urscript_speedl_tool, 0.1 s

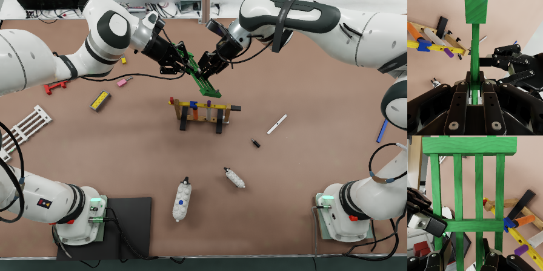R -10 752 503, -66 64 -39, 54 77 34, 47. L -52 726 514, 74 66 -13, 65 -64 40, 15. Camera 1055, 0 94 34, 100 0 0

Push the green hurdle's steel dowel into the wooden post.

speedl(in_tool([0.001, -0.001, -0.055, 0.00, 0.00, 0.00]), a=5) # right
rq_move(119) # right
speedl(in_tool([0.000, 0.000, 0.000, 0.00, 0.00, 0.00]), a=5) # left
rq_move(255) # left
